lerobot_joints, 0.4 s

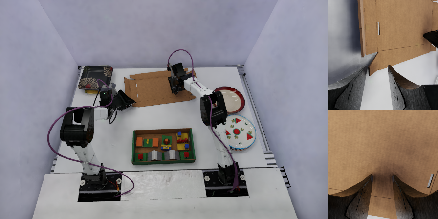R joints 22 141 117 -31 2 3, 544 -91 21, 55 19 -81, 31 -95 -1, 30. L joints -5 109 52 22 23 -40, 445 183 39, 72 -46 -53, 7 -70 71, 35. Camera -158 4 953, 51 -2 -86, -3 -100 1
{"right_j1.pos": 21.9, "right_j2.pos": 140.7, "right_j3.pos": 116.7, "right_j4.pos": -30.5, "right_j5.pos": 1.6, "right_j6.pos": 3.3, "right_grip.pos": 33, "left_j1.pos": -5.0, "left_j2.pos": 109.2, "left_j3.pos": 51.7, "left_j4.pos": 22.0, "left_j5.pos": 23.5, "left_j6.pos": -40.4, "left_grip.pos": 38}

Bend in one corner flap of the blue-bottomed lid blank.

{"right_j1.pos": 22.1, "right_j2.pos": 141.5, "right_j3.pos": 117.0, "right_j4.pos": -30.6, "right_j5.pos": 1.7, "right_j6.pos": 3.4, "right_grip.pos": 32, "left_j1.pos": -7.1, "left_j2.pos": 109.9, "left_j3.pos": 51.0, "left_j4.pos": 22.8, "left_j5.pos": 20.4, "left_j6.pos": -41.5, "left_grip.pos": 38}
